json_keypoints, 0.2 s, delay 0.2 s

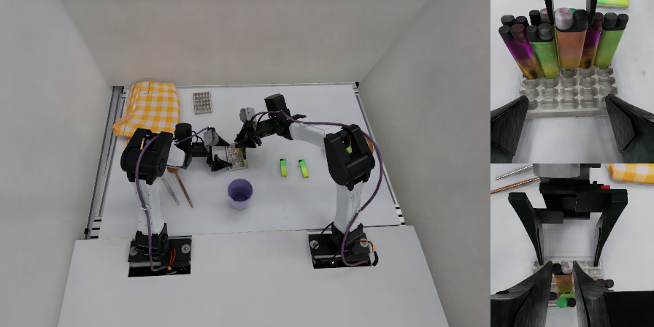R 359 37 113, -12 95 -30, 99 13 1, 21. L 362 74 27, 10 -98 -17, -99 -10 0, 90. Camera -153 38 917, 47 -3 -88, -4 -100 2
{"right": {"points": [372.8, -77.1, 148.6, 338.0, 33.9, 112.6, 379.1, 39.2, 113.1]}, "left": {"points": [349.5, 191.9, 47.1, 306.9, 68.7, 26.9, 416.4, 79.8, 27.1]}}

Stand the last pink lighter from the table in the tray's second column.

{"right": {"points": [371.9, -76.0, 145.7, 341.4, 36.0, 112.0, 369.7, 40.3, 112.9]}, "left": {"points": [345.9, 192.1, 41.0, 305.1, 68.7, 18.6, 413.9, 81.7, 16.5]}}
